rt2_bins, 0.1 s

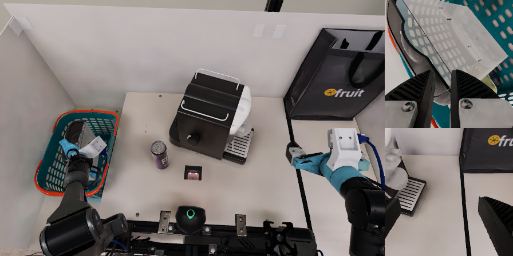R 206 -291 493, 79 -2 -62, 1 -100 5, 93. L 255 477 239, 47 46 -75, -50 -56 -66, 17. Camera -93 28 1072, 51 2 -86, 5 -100 1

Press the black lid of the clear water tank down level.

0 128 128 128 128 128 128 0 128 128 128 132 131 125 213
